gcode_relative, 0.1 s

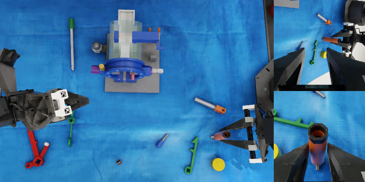R -130 -263 54, -5 87 -50, 100 6 -1, 20. L -72 105 247, 32 -74 -59, 4 -61 79, 22. Camera -168 -2 809, 21 -2 -98, 1 -100 2

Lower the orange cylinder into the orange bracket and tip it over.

T1 G91 G1 X0.0 Y0.0 Z0.0 A0.0 B0.0 C0.0 S0.0
T2 G91 G1 X0.0 Y0.0 Z0.0 A0.0 B0.0 C0.0 S21.4
